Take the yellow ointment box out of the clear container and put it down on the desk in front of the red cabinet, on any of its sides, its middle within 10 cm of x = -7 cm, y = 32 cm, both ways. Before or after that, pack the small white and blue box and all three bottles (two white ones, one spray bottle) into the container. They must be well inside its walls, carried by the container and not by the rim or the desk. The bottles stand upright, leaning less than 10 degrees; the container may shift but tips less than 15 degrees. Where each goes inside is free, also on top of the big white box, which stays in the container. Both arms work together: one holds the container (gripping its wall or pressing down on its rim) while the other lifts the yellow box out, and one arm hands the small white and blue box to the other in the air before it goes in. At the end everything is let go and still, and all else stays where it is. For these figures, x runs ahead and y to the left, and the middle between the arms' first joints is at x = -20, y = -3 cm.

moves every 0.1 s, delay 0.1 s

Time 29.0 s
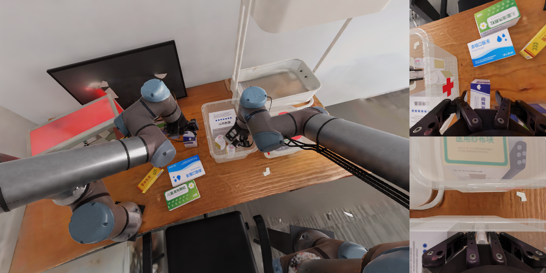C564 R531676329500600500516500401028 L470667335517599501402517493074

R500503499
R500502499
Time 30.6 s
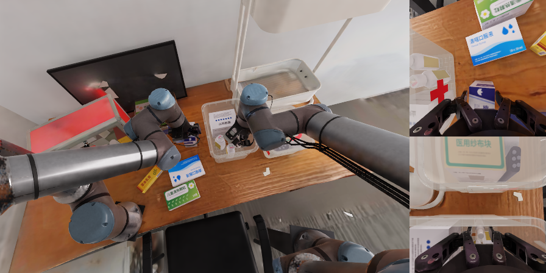C564 R531666329496600496510496401046 L472678336517599501402517493069

R488420504477541519500 L499503498
R483424506474546521500 L499500498500501500460
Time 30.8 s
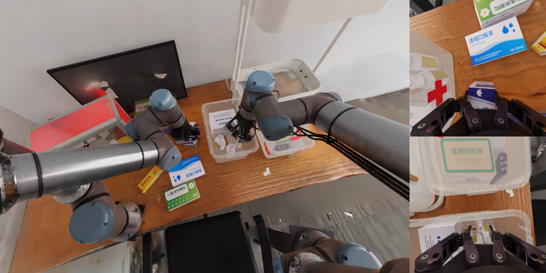C564 R530659329490599490499490401046 L472678336517599501402517493058

R480428508473549522500 L499499498500500500460
R475434510472551523511 L497486498500500500460
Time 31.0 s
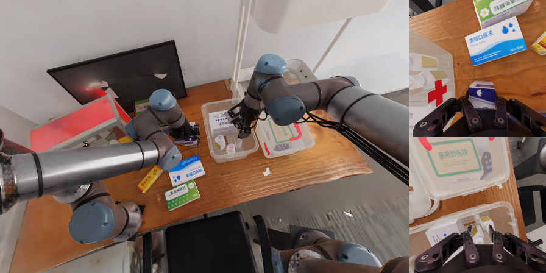C564 R527650329478596482481478404046 L472678336517599501402517493058

R471439513472552523511 L495473498500500500460
R466447515471552524521 L490450498
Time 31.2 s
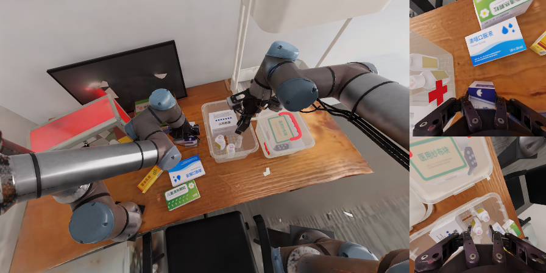C564 R524642330465591478464465414046 L472677335517599501402517493058

R463453518471552524521 L488429499
R450455524471552524523 L487421498
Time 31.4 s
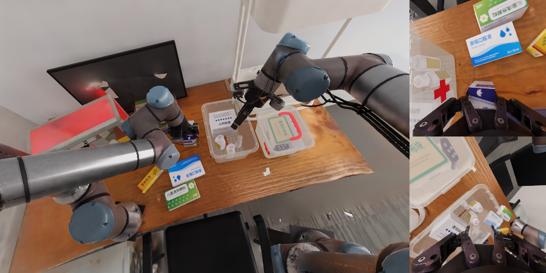C564 R518635333448582477448448432061 L470668335517599501402517493058

R438456529470551524521 L488418497
R435463529471551524523 L500420493500502487490
